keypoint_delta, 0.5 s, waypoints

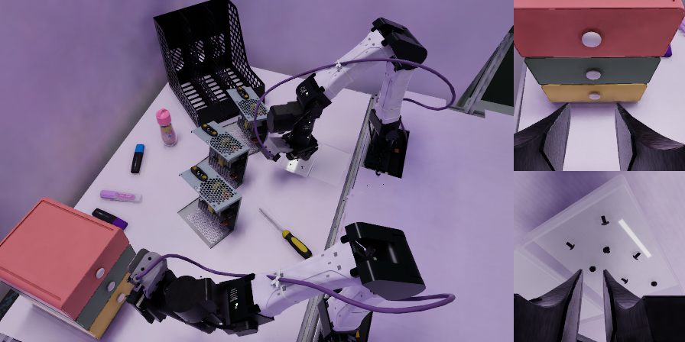R 138 913 747, -10 99 -5, -52 -1 86, 17. L -239 740 275, -89 18 41, 42 0 91, 38. Camera 942, 0 80 60, 100 0 0

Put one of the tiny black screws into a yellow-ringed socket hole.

R497513499510500507514501499 L500500500498500496502500504
